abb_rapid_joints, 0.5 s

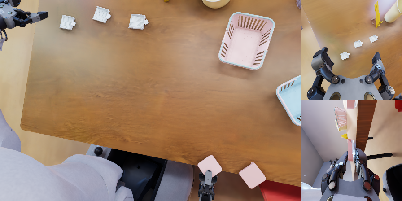R joints -129 -88 116 -74 24 -50 51, 134 -323 15, 96 21 -16, -16 -3 -99, 18. L joints 84 -85 -117 -117 60 -34 -70, 452 344 238, 77 -23 -59, -26 -97 3, 121. Camera 323 -276 854, -4 26 -97, 35 -90 -26
T_ROB_R: MoveAbsJ [-128.5,-87.8,116.0,-73.7,24.2,-50.1,50.8], vmax, fine, tool0;
T_ROB_R: g_MoveTo 18.1;
T_ROB_L: MoveAbsJ [83.7,-85.2,-117.4,-116.5,60.4,-33.9,-69.8], vmax, fine, tool0;
T_ROB_L: g_MoveTo 120.6;

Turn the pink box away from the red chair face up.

T_ROB_R: MoveAbsJ [-129.9,-88.5,116.4,-76.4,23.1,-48.6,49.9], vmax, fine, tool0;
T_ROB_R: g_MoveTo 12.4;
